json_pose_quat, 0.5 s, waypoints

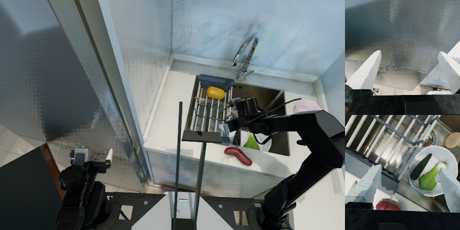R 333 -215 76, 53 12 -84, 34 -94 8, 101. L 142 336 148, 93 4 -36, 2 -100 -5, 101. Camera -125 50 866, 52 1 -85, 4 -100 1
{"right": {"position": [0.333, -0.215, 0.076], "rotation": [0.010, -0.942, -0.179, -0.284], "gripper": 0.101}, "left": {"position": [0.142, 0.336, 0.148], "rotation": [0.027, -0.823, 0.007, -0.567], "gripper": 0.101}}

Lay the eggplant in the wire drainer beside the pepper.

{"right": {"position": [0.198, -0.272, 0.104], "rotation": [0.081, -0.907, -0.341, -0.234]}}
